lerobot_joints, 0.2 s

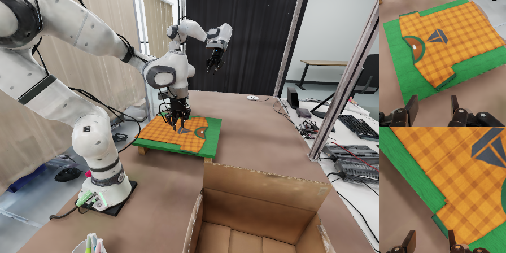R joints 39 -33 10 -158 14 126 -103, 218 -245 245, -5 10 -99, 61 79 5, 44. L joints -49 -38 24 -140 -20 107 90, 298 289 419, -22 -52 -82, -92 39 0, 44. Camera 456 -922 649, -22 84 -49, 97 25 0
{"right_j1.pos": 39.3, "right_j2.pos": -32.6, "right_j3.pos": 9.9, "right_j4.pos": -157.7, "right_j5.pos": 13.7, "right_j6.pos": 126.4, "right_j7.pos": -102.8, "right_grip.pos": 50, "left_j1.pos": -48.6, "left_j2.pos": -37.7, "left_j3.pos": 24.1, "left_j4.pos": -139.9, "left_j5.pos": -20.1, "left_j6.pos": 106.7, "left_j7.pos": 90.1, "left_grip.pos": 50}

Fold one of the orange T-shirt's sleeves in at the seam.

{"right_j1.pos": 40.4, "right_j2.pos": -25.0, "right_j3.pos": 8.3, "right_j4.pos": -157.5, "right_j5.pos": 9.8, "right_j6.pos": 133.1, "right_j7.pos": -115.6, "right_grip.pos": 50, "left_j1.pos": -48.8, "left_j2.pos": -37.0, "left_j3.pos": 24.4, "left_j4.pos": -139.2, "left_j5.pos": -20.2, "left_j6.pos": 106.4, "left_j7.pos": 90.7, "left_grip.pos": 50}
